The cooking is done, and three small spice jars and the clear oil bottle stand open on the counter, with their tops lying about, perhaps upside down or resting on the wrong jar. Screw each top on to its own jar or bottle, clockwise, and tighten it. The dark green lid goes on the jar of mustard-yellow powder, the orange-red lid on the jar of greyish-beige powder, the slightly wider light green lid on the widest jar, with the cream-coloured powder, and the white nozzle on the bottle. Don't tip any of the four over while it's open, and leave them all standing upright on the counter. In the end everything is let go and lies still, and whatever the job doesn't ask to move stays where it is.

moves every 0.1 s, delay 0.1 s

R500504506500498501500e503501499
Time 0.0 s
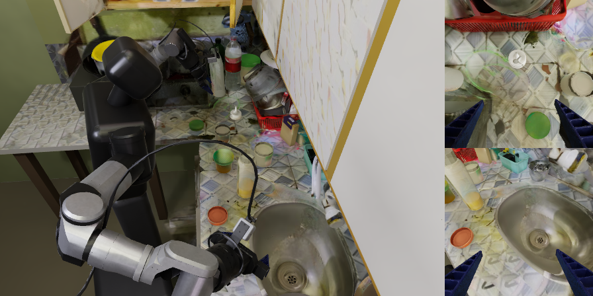C544 R518694357549558565579503438104e426632332 L485697563556582506511499401104e397676565

R499513522500494504500e511504498
R496525544499488508500e522507497
R492534563497481510500e534509497
R485538576495475511500e544509499
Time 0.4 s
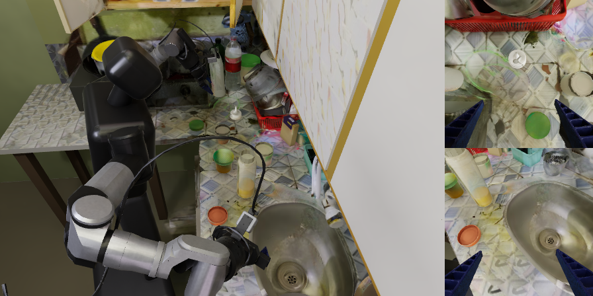C544 R517702368536562569585509448104e432633332 L485697563556582506511499401104e397676565

R476538581492471510500e550506504
R468535578488469508500e554501510
R462532570484467505500e556495517
R461527557481465500500e555489525
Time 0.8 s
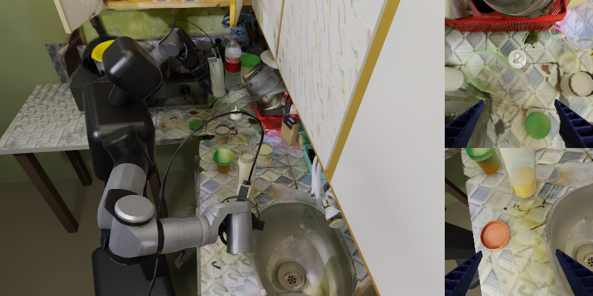C544 R507718399499576565597516483104e452635335 L485697563556582506511499401104e397676565

R464522541479465495500e551482531
R469517526479467491500e543477536
R476512515480470489500e535471539
R485507503479471486500e527464543
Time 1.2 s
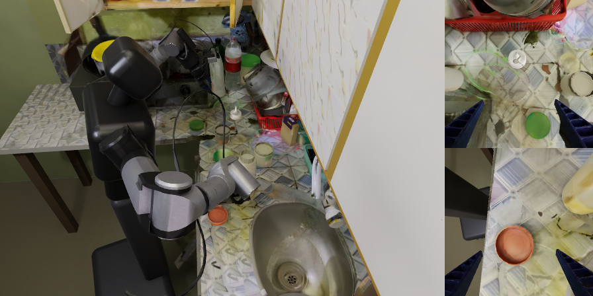C544 R494727414482594530595509529104e472626349 L485697563556582506511499401104e397676565

R491501497482474485500e517465541
R496499493486480487500e508470534
R499497492489484489500e503474529
R501496493492488492500e500481522
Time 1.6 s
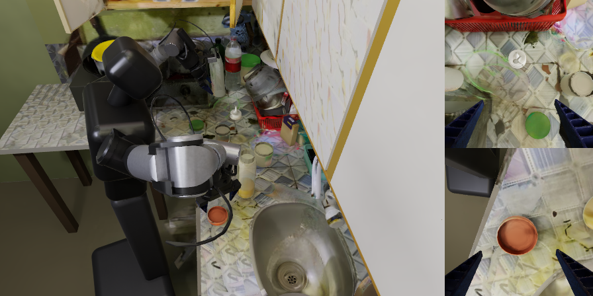C544 R492727412494600507584501554104e479615362 L485697563556582506511499401104e397676565

R500497495495493495500e500489513
R500499498498498498500e500496505
hold
hold
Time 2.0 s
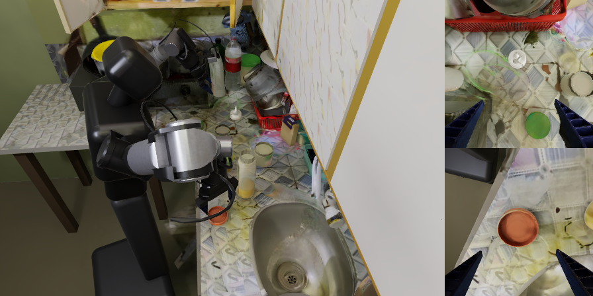C544 R493726411500600500579500561104e479610367 L485697563556582506511499401104e397676565

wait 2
R501503499e503502502
R502512498499500499500e509507505
R502523498e517515508
R498531500e522521509
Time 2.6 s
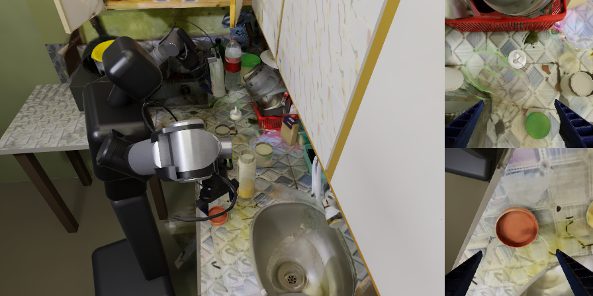C544 R494730410501600500580499561104e481612368 L485697563556582506511499401104e397676565

R495533502e522525508
R493529503e518524506
R494519503501499502500e511517503
R497508501e504507501
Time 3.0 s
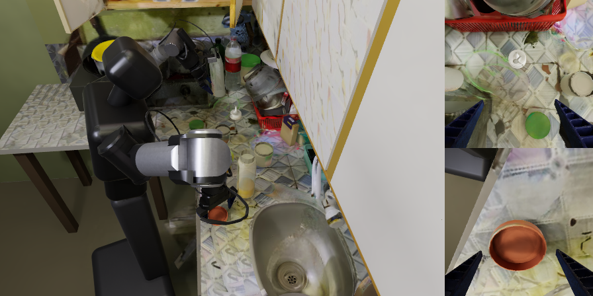C544 R492741411501600500579500561104e488620371 L485697563556582506511499401104e397676565

R500502501
hold
hold
hold
R500500500500500500460
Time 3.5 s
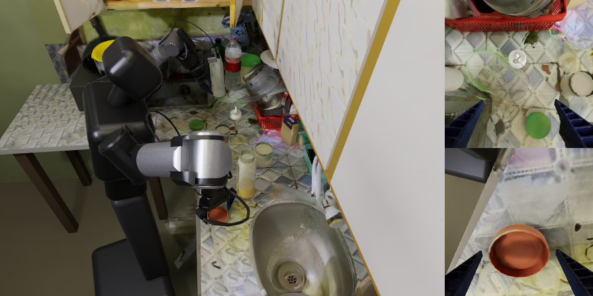C544 R492743411500600500579500561104e489622371 L485697563556582506511499401104e397676565

R500500500500500500460
R500500500500500500460
R500500500500500500460
R500500500500500500460
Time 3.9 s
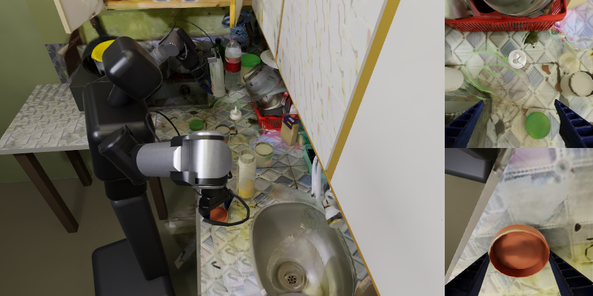C544 R492743411500600500579500561079e489622371 L485697563556582506511499401104e397676565

R500500500500500500460
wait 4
R500500499e499500499
R499498496501503501490e496499493
R498496492503506503490e490498484
R497494491505507504490e485499476
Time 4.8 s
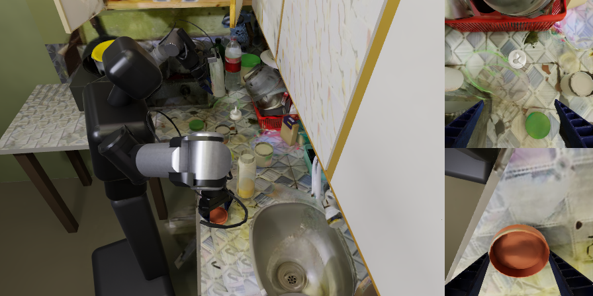C544 R491742410497600502581501558079e486622367 L485697563556582506511499401104e397676565

R495493492507509505490e481502469
R491493496510511507490e476506464
R488493504514513508490e472511461
R486492513518513508490e468517460
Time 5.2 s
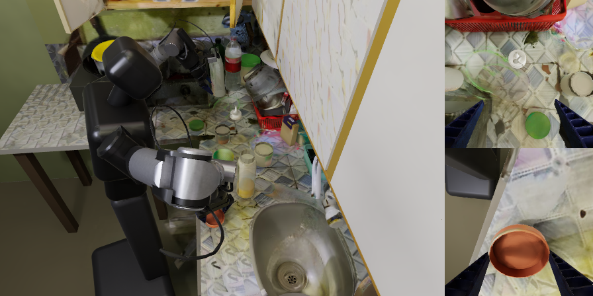C544 R488740408490598515588502548079e479624356 L485697563556582506511499401104e397676565

R485489524523512509490e466525460
R484486536527512509490e464534462
R487481546531512508490e465541467
R488474555534511508490e465552471
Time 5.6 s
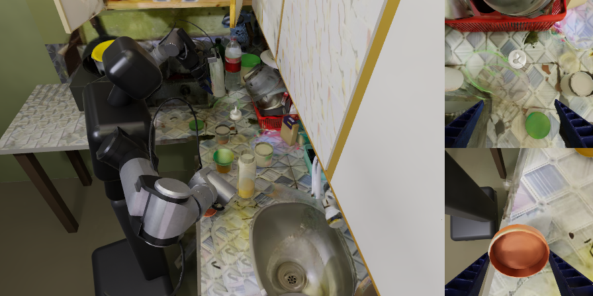C544 R481733423484582555595499531079e464638339 L485697563556582506511499401104e397676565

R490467562537510507490e469559480
R493459564538509506490e474562489
R495452563537508505490e478564498
R497447560537506505490e483564506
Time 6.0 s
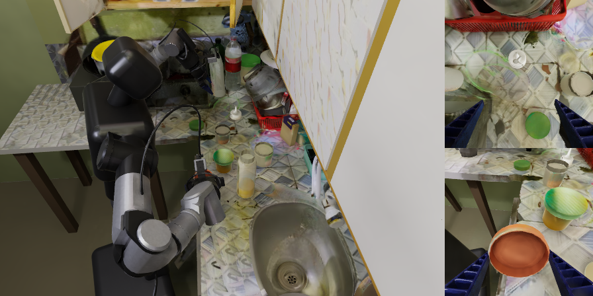C544 R478720445487546588598495517079e453658333 L485697563556582506511499401104e397676565

R496444554536505505490e488562514
R497445547533505505490e491557519
R495446540529503505490e495551523
R495450534525502505490e498544525
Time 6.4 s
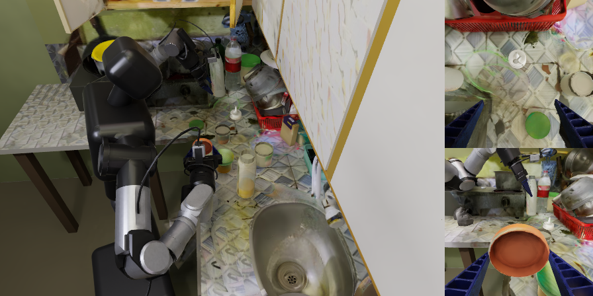C544 R476694468493493600600496506079e448684340 L485697563556582506511499401104e397676565

R495456527522501504490e499536525
R494464520518500504490e500529522
R496475514512500503490e500520517
R497485508507500502490e501511510
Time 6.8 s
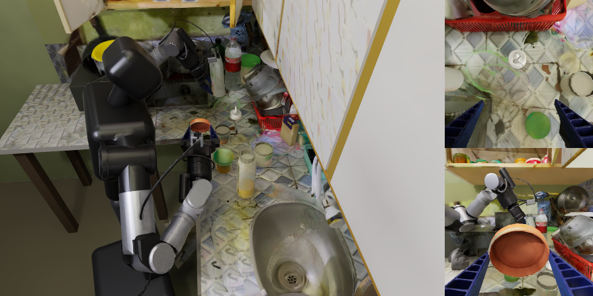C544 R475679477496468595600499504079e447696348 L485697563556582506511499401104e397676565

R499493504e501504504
R499498502
hold
hold
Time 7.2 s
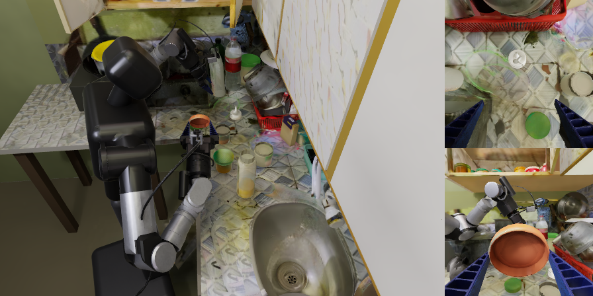C544 R474678478496466594600500504079e447698349 L485697563556582506511499401104e397676565

hold
L501501496499501500500e501500500
L502504486495503501500e503500500
L503507472490506503500e505500500
L504509460486508504500e508499499
L503508449482509505500e510500499
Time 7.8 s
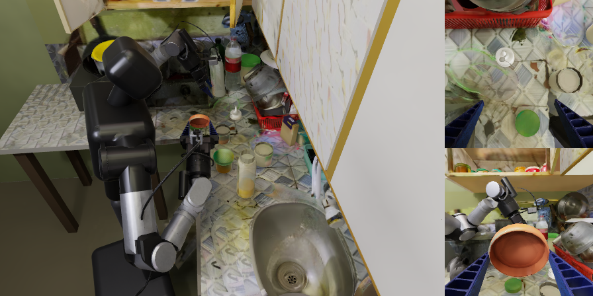C544 R474678478496465594600500504079e447698350 L486699555554584494505490401104e398676565

L500506440479511506500e511500498
L497501435477512507500e513499498
L494495433475511508500e514498498
L491488434474511510500e515498498
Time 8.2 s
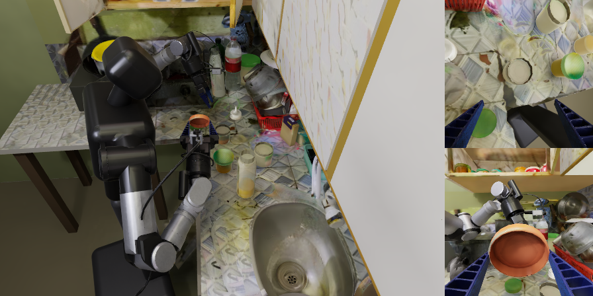C544 R474678478496465594600500505079e447698350 L484699526541579455491454411104e404675564

L488482437473510511500e515497498
L487476442473509511500e514497497
L487472449475508512500e514497497
L488469457477507512500e514497497
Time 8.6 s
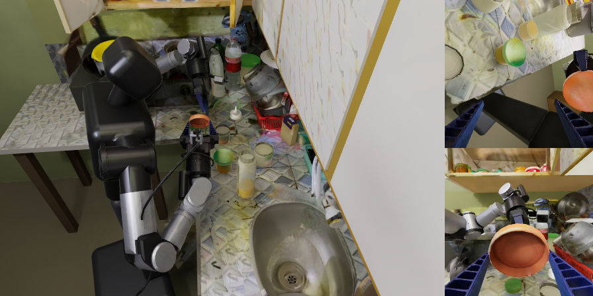C544 R474678478496465594600500505079e447698350 L478690501520560423490423437104e409674563

L490468465479506511500e512497497
L493471472482505510500e510497498
L495475480485504509500e509497498
L497481487489502507500e506498498
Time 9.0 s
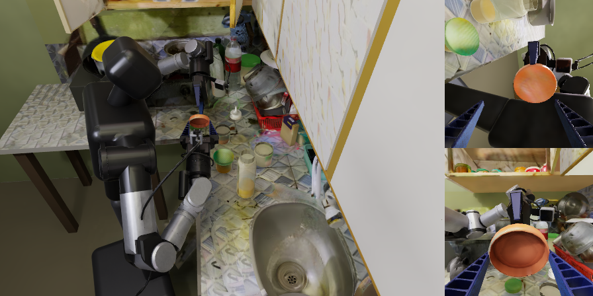C544 R474678478496465594600500505079e447698350 L475678490507541409497409458104e413673563

L499489493494501504500e503499499
L500496497e502500499
hold
hold
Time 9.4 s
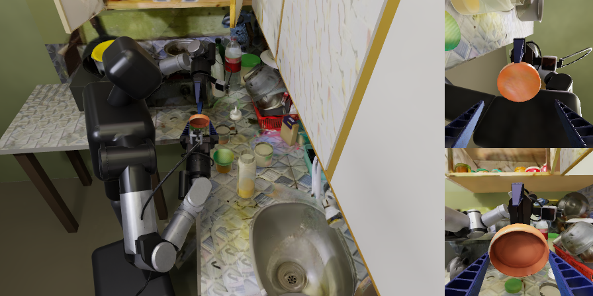C544 R474678478496465594600500505079e447698350 L474674487504534406501406466104e415673562

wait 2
L502505488e502504498
L503514466e506511494
L500515459e507513492
L497509477e503508496
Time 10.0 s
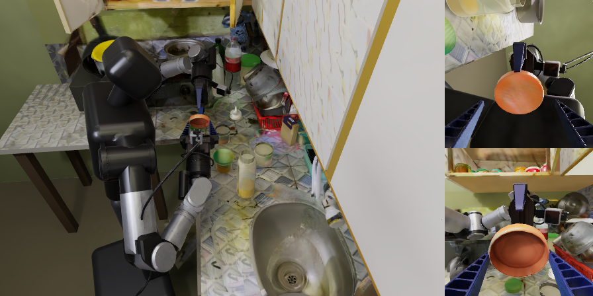C544 R474678478496465594600500505079e447698350 L475678477504534406502406466104e416675561

L498502494
hold
hold
hold
L500501500500500500460
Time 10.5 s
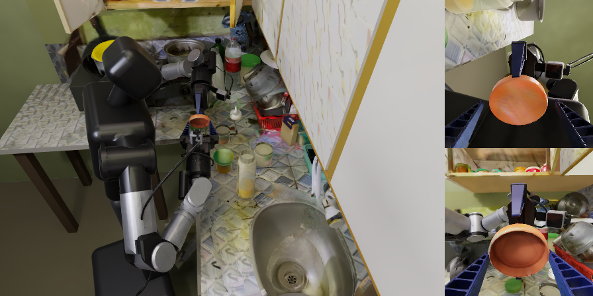C544 R474678478496465594600500505079e447698350 L475679476504534406501406466104e417677560

L500501500500500500460
L500501500500500500460
L500500500500500500460
L500500500500500500460
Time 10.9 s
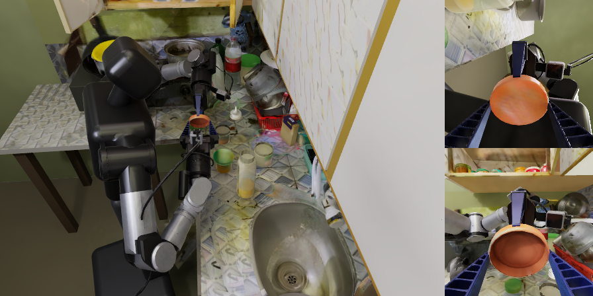C544 R474678478496465594600500505079e447698350 L475679476504534406501406466080e417677560

L500500500500500500460
R500500500500500500525
R500500500500500500525
R500500499500500500521
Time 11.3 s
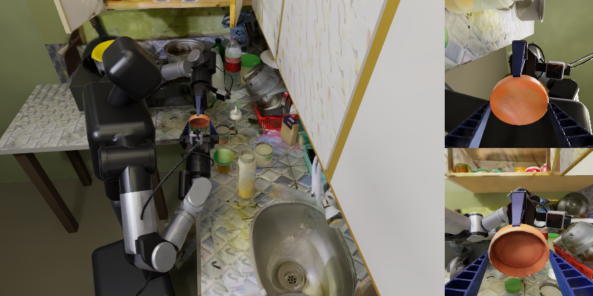C544 R474678478496465594600500505090e447698350 L475679476504534406501406466080e417677560

R500500499
R500500500
R501500500
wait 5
L501505500502500501490e502499500
L506519500508499506490e509494498
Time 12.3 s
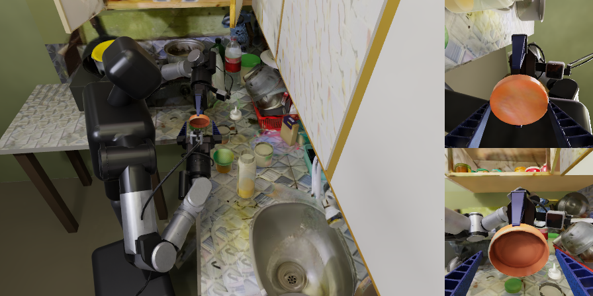C544 R474678478496465594600500505103e447698350 L475679476504535406502406465080e419675559

L512538503517498511490e518488496
L517553509525496514490e526481493
L520561520532493516490e530475491
L523562535538490516490e532470488
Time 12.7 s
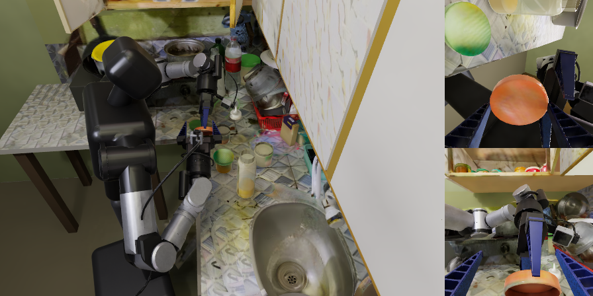C544 R474678478496465594600500505103e447698350 L481700480500565424522426437080e426669557

L525557551541487514490e531467486
L526544564542484511490e527466485
L526529572540482507490e522467485
L524512570535483503490e517470486
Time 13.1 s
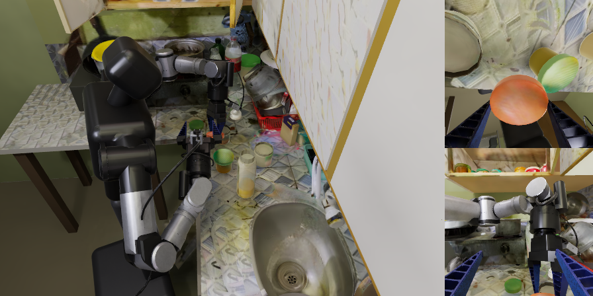C544 R474678478496465594600500505103e447698350 L490718501498594467546471416080e436658553

L518502558528486500490e512476489
L511497536517491499490e507485493
L504498514507497500490e503494496
L502500503
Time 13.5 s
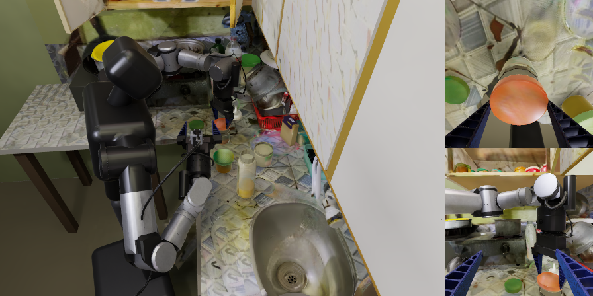C544 R474678478496465594600500505103e447698350 L496719521500600499560499420080e440650549

hold
hold
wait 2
L500500500500477500490
L500500500500455500490
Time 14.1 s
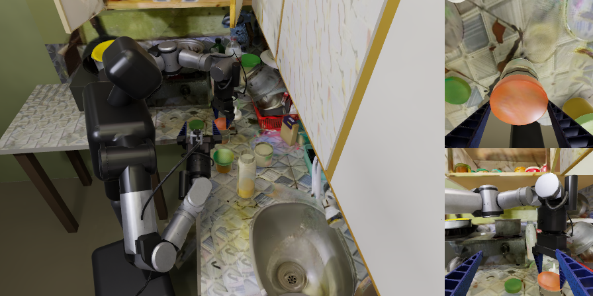C544 R474678478496465594600500505103e447698350 L497719521500600500571500429080e440649549

L499500501500448500490
L499500500500448500490
L498501500499449500490
L498501499499449500490e494492505
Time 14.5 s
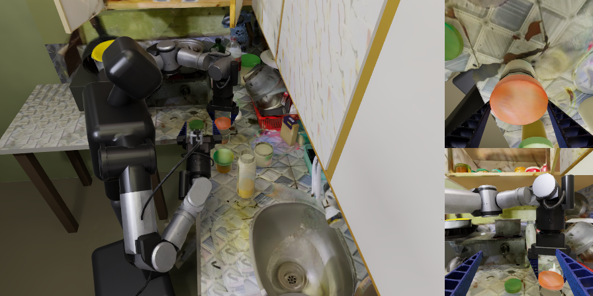C544 R474678478496465594600500505103e447698350 L497719522500600500600500491080e439648550

L498501499500448500490e495491504
L500499500501449500490
L499500500500449500490
L500500500500448500490
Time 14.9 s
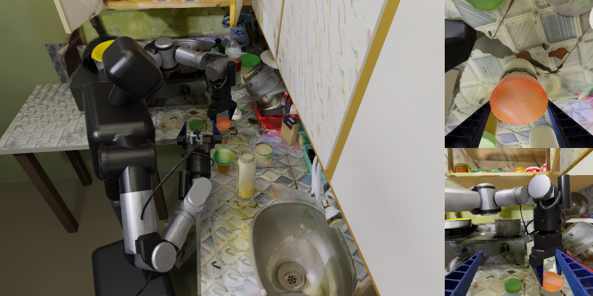C544 R474678478496465594600500505103e447698350 L497720521500600500577500564080e437646552

L500500500500448500490
L500499500500449499490
L499499500500472500490
L499500500500494500490
